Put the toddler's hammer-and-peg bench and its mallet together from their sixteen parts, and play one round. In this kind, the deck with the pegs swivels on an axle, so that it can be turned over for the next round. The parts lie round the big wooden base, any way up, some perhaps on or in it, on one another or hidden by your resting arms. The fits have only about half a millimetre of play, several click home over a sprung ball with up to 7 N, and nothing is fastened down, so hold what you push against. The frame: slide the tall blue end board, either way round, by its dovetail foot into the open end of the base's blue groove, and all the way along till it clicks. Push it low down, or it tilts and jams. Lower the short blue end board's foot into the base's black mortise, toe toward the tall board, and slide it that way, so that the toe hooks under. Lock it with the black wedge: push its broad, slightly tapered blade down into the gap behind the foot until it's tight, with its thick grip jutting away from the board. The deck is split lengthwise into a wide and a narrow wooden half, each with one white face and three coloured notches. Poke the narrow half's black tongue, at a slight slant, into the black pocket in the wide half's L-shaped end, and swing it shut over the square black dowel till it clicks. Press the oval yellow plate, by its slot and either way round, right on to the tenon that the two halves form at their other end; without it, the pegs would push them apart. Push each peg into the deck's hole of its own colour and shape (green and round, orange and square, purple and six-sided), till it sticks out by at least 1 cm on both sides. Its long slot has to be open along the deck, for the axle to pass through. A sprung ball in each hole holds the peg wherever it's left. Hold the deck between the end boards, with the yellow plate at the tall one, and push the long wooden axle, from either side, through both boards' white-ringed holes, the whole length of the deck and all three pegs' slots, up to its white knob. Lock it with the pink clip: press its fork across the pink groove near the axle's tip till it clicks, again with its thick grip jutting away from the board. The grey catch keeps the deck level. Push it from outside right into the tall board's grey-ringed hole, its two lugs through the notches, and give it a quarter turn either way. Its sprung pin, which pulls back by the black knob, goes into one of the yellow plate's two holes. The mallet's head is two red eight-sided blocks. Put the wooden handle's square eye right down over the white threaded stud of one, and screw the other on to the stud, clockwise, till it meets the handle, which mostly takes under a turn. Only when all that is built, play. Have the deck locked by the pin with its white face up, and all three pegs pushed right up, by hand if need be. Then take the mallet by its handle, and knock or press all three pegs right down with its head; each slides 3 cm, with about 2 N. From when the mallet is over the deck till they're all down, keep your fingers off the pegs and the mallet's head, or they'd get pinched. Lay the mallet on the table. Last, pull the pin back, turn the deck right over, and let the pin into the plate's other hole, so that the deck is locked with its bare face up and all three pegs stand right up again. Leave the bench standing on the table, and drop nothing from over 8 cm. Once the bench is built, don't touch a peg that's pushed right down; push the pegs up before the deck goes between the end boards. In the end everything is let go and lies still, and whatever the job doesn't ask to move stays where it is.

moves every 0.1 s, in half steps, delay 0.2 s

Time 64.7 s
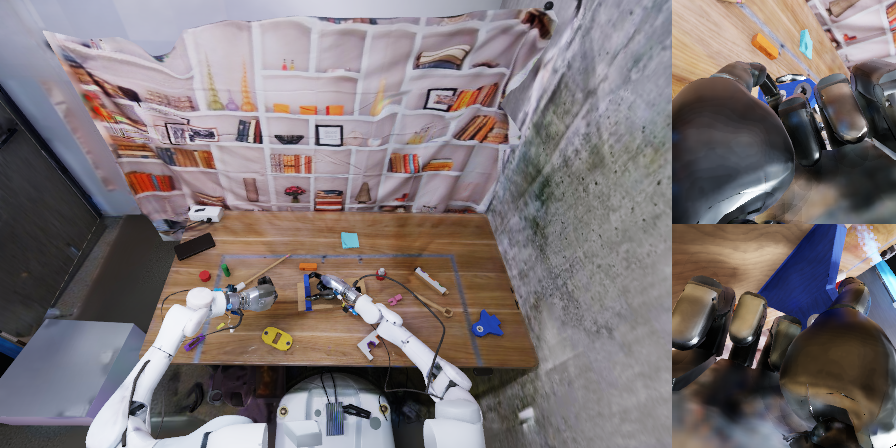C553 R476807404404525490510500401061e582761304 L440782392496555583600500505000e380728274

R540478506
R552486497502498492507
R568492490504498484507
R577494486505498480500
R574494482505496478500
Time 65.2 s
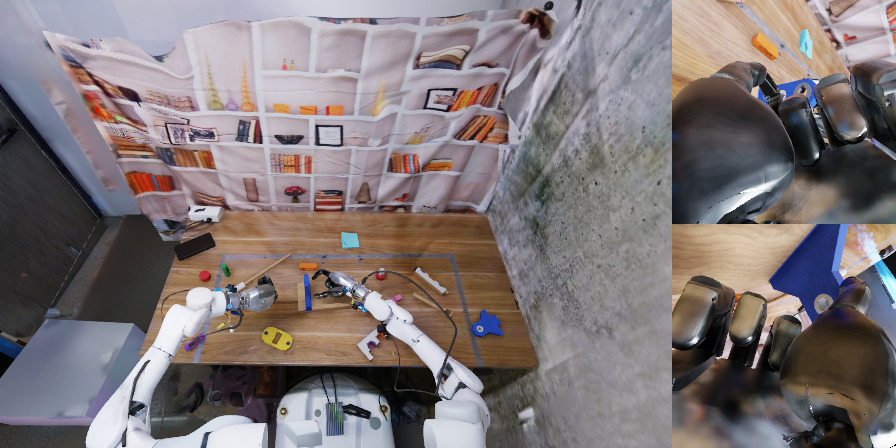C553 R488803404405530490511501401067e591759302 L440782392496555583600500505000e380728274

R573494484507496479500
R573494484506496481500
R575496485506498481500
R575498485507498479500
R573498484505496478500
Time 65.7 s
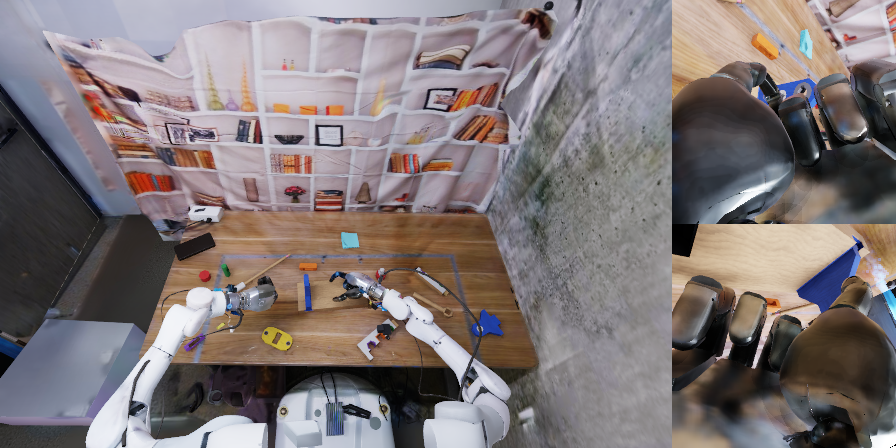C553 R506802400412546489514504401067e604752297 L440782392496555583600500505000e380728274

R574498482505496478500
R575496485507496479500
R575498485505496480500
R574498482505496480500
R576498483507496479500
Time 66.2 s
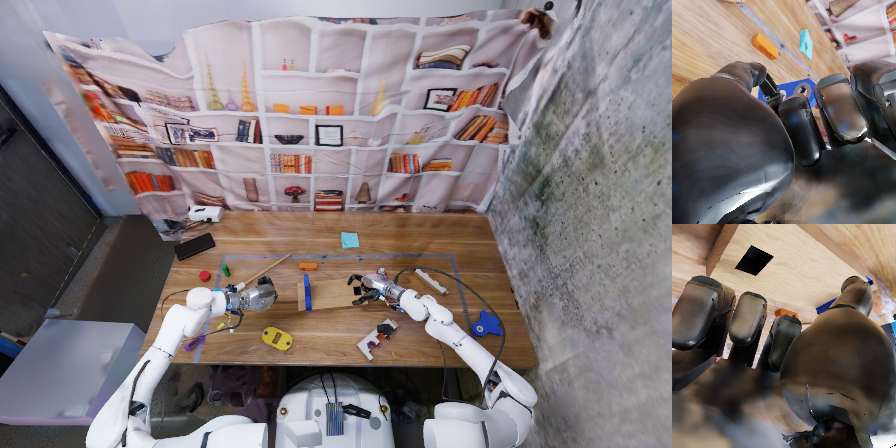C553 R524802396422562489518505402067e616743292 L440782392496555583600500505000e380728274

R574500482507496479500
R573500484505498478500
R573500484505498478500
R572500483507496479500
R574502482506496481500
